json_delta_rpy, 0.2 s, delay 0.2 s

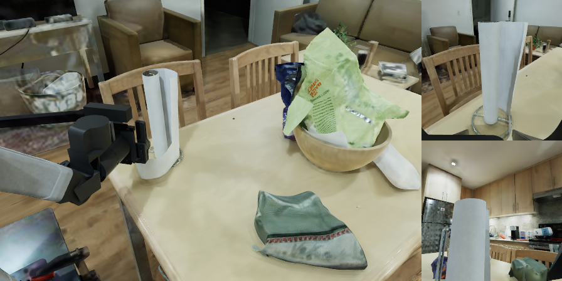R 350 227 157, 75 65 -15, 66 -75 1, 58. Camera 134 -363 603, 49 64 -59, 79 -61 0

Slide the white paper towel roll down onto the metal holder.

{"arm": {"position": {"x": 0.0, "y": 0.0, "z": -0.3}, "rotation": {"roll": 0.0, "pitch": -0.2, "yaw": 0.0}}}
